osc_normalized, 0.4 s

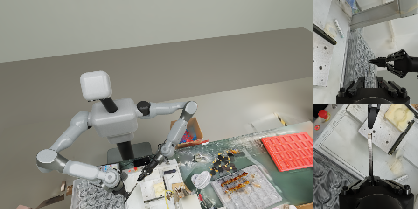R 487 7 281, 13 15 -98, 77 61 20, 6. L 408 95 310, 49 -81 -32, 3 -35 93, 26. Camera 775 141 1547, -63 14 -77, 22 98 0

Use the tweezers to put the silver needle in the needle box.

[0.000, 0.000, 0.000, 0.000, 0.000, 0.000, 0.93, 0.040, -0.043, -0.025, 0.000, 0.003, 0.004, 0.44]
